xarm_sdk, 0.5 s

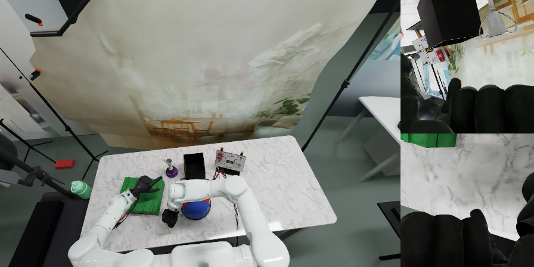R 293 175 103, 25 -5 -97, 76 -61 23, 63, tips -16 -100 207, -11 -178 205, -9 -122 125, 3 -126 100, 12 -120 79. L 472 235 194, 17 -76 -62, 73 -33 60, 62, tips -41 102 222, -32 175 205, -22 124 120, -8 125 110, 5 126 101. Camera -46 -7 1296, 62 -4 -78, -10 -99 -3
right.set_servo_cartesian([292.8, 175.1, 103.0, 166.6, -6.4, 52.9])
right.set_gripper_position(547)
right.move_thumb(-15.7, -100.5, 206.6)
right.move_index(-10.6, -177.9, 205.2)
right.move_middle(-9.4, -121.7, 125.3)
right.move_ring(2.8, -126.1, 100.2)
right.move_little(11.7, -120.5, 79.1)
left.set_servo_cartesian([471.7, 234.8, 194.5, 135.9, 29.9, 40.0])
left.set_gripper_position(559)
left.move_thumb(-40.8, 102.2, 221.5)
left.move_index(-31.7, 174.6, 205.2)
left.move_middle(-22.1, 124.4, 120.2)
left.move_ring(-8.0, 125.4, 110.4)
left.move_little(4.6, 126.0, 101.5)

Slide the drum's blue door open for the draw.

right.set_servo_cartesian([293.1, 172.9, 93.8, 166.0, -5.5, 54.0])
right.set_gripper_position(563)
right.move_thumb(-15.3, -99.9, 206.6)
right.move_index(-10.3, -177.5, 205.1)
left.set_servo_cartesian([471.7, 234.6, 194.4, 135.9, 29.9, 40.0])
left.set_gripper_position(575)
left.move_thumb(-40.7, 102.3, 221.5)
left.move_index(-31.0, 173.8, 205.1)
